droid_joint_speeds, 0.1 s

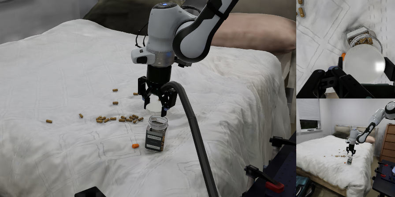R joints -39 32 35 -124 -41 152 -59, 581 -17 143, 11 -3 -99, -99 8 -12, 68. Camera -73 971 687, 52 -76 -39, -82 -57 0

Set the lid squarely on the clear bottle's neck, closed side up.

[0.02, 0.03, -0.06, -0.02, -0.08, 0.08, 0.08, 0.69]
